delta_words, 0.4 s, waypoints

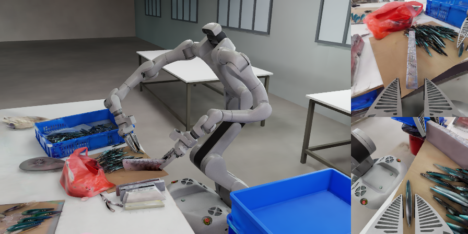R -242 872 1799, 45 84 -30, -56 0 -83, 27. L -75 854 1582, -71 70 -1, -1 0 100, 61. Base. Camera 895, 0 34 94, 100 0 0

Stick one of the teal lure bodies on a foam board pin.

R left 4 down 2 tipaway 0 open 1 L right 0 tipaway 0 open 1 B500500500
